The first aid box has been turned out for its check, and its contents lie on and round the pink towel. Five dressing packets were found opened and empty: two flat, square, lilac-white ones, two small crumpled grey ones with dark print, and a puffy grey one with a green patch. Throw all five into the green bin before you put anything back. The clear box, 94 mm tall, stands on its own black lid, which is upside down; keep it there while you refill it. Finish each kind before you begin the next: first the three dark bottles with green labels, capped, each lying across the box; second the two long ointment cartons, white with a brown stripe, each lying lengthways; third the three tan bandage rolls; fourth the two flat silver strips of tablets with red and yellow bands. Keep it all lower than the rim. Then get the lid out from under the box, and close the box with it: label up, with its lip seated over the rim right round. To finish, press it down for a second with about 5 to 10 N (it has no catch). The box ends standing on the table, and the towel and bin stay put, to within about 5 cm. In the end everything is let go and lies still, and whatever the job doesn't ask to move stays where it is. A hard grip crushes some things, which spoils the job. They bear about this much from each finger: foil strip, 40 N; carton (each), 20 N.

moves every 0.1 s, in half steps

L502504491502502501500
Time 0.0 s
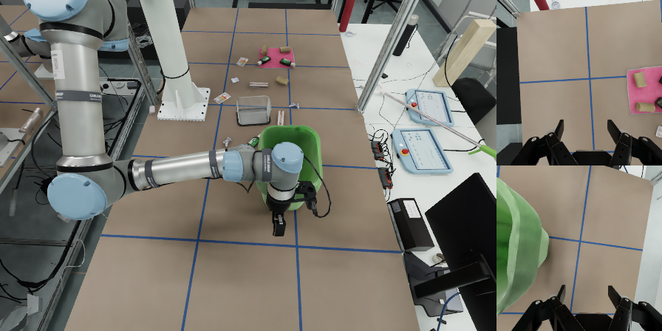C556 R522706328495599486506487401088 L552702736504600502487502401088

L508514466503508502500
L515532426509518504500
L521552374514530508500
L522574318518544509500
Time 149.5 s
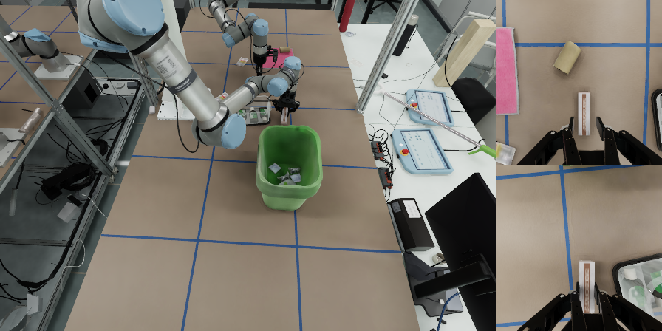C556 R551751499500600501401500516031 L520747571501600500494500400049

R500456500
R500454500
R500452500
R500450500
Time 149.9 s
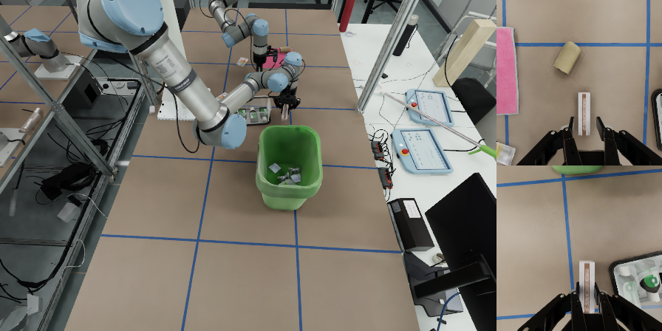C556 R551746499500600501401500516031 L520747571501600500494500400049

R500450500
R500458500
R500456500
R502456501
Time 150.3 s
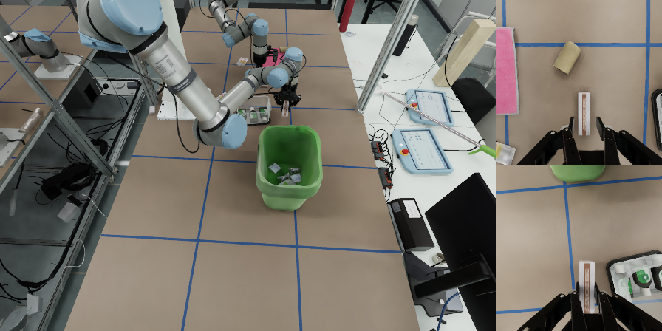C556 R551740499500600501401500516031 L520747571501600500494500400049

R502452501
R500450503
R500448503
R500448503
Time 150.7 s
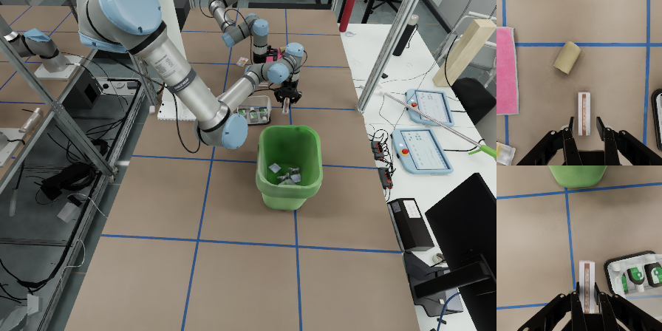C556 R551735498500600500401500516031 L520747571501600500494500400049

R500454503
R502466504
R502478504
R501486506
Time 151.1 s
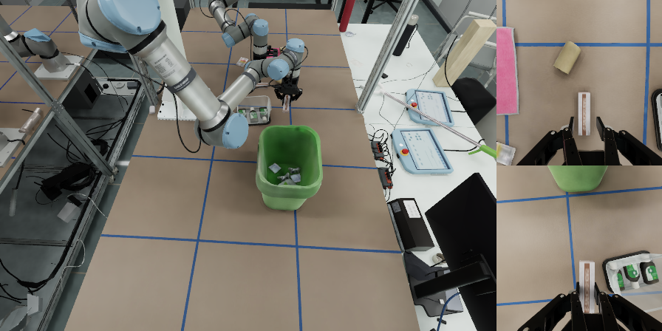C556 R551731498500600500401500516031 L520747571501600500494500400049

R501492506
R501494506
R500496503
hold
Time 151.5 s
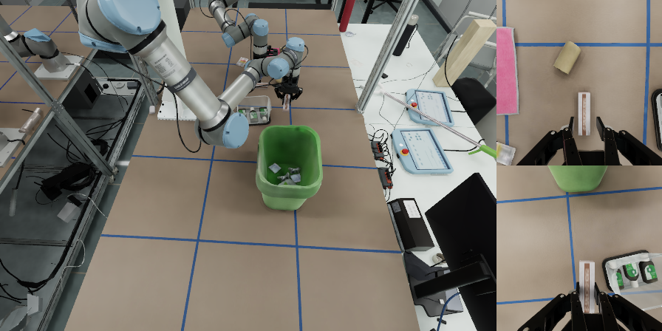C556 R551730499500600501401500516031 L520747571501600500494500400049

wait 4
R499502502500498500500
R493502502500492500500
R486504505503482500500
R477504511503470500500
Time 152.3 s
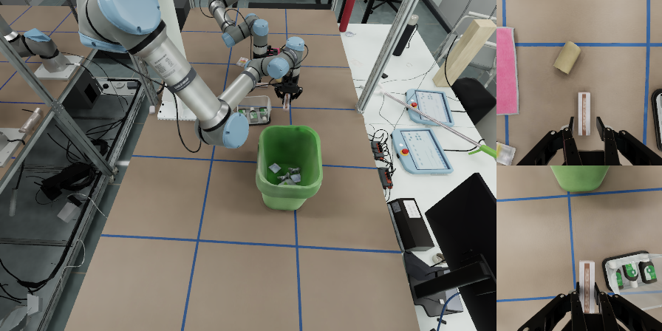C556 R551730499500600501401500513031 L520747571501600500494500400049

R465508514506456499500
R455510517507444498500
R446510520510434497500
R438510524511424496500
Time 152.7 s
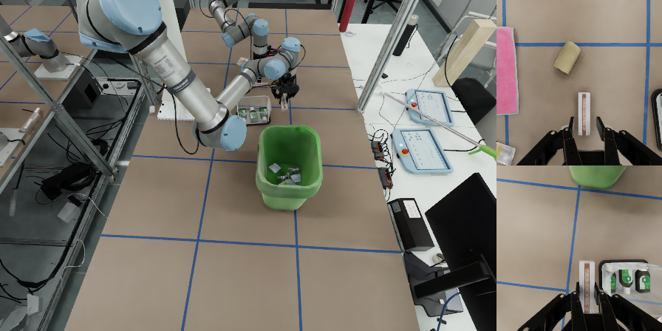C556 R546730501500600504400501492031 L520747571501600500494500400049

R429508525512416494500
R424506526512408494500
R418504527513402492500
R415502527514398491500
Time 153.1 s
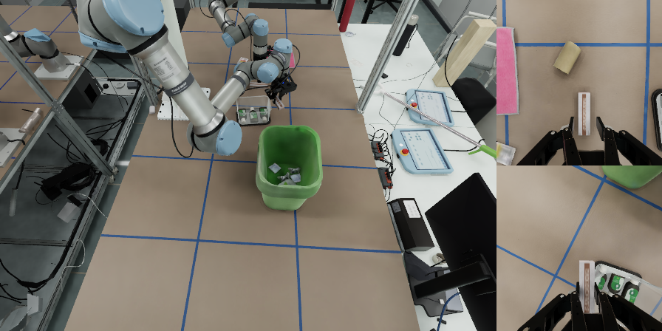C556 R538731504500600509410505456031 L520747571501600500494500400049

R411500526516396489500
R408496527517394487500
R408494524516396485500
R409492522516398485500
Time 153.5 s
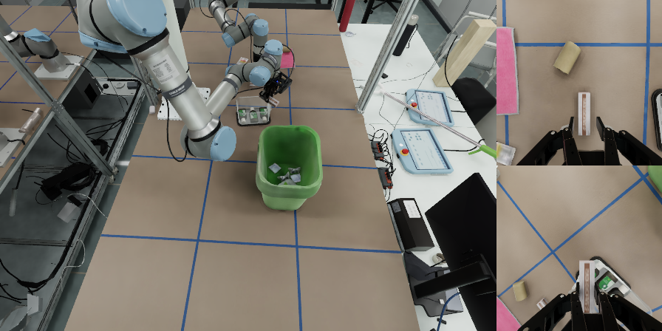C556 R528730507500599516438513423031 L520747571501600500494500400049

R412490522515402483500
R416488520515406483500
R420486518515412483500
R427486515513420485500
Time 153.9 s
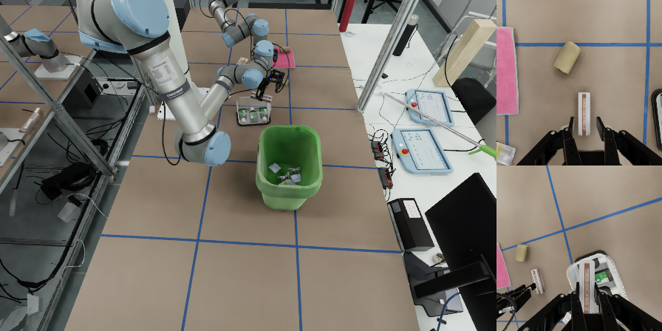C556 R518728510499597522473521406031 L520747571501600500494500400049

R433488513512428487500
R443488510509440487500
R452492507508452489500
R465494504506466492500
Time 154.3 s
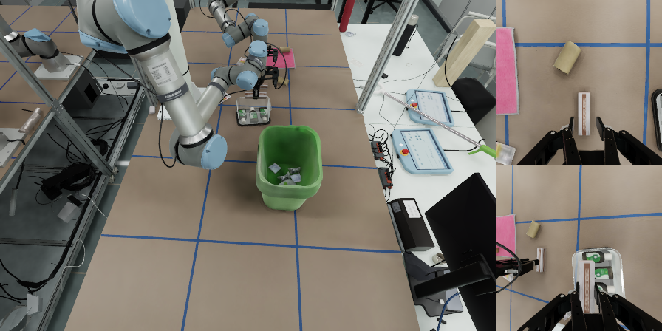C556 R511727511498596526500526404031 L520747571501600500494500400049

R476498502504478495500
R486500502502488497500
R492502501501494498500
R494502501
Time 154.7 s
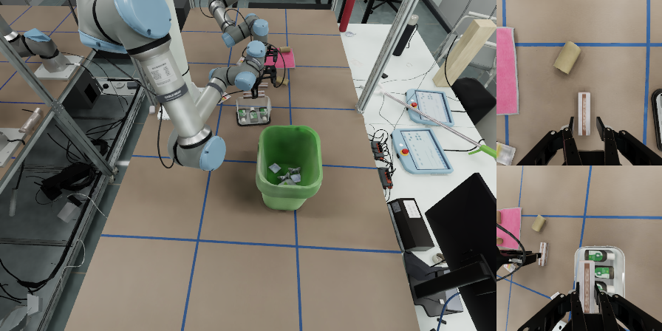C556 R509726512498596528507528404031 L520747571501600500494500400049

R496502499
hold
hold
hold
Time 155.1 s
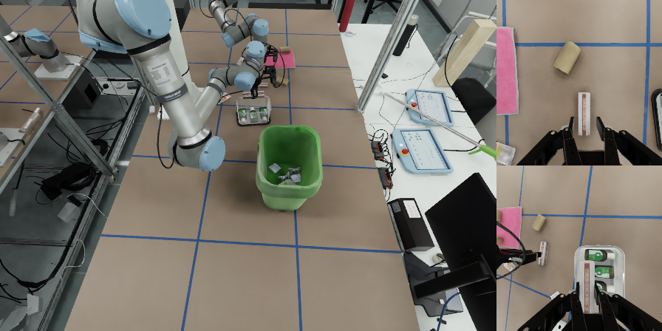C556 R509726511498596528507528404031 L520747571501600500494500400049

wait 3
R502512501
R502524501
R502536501
R500544500
R501548498
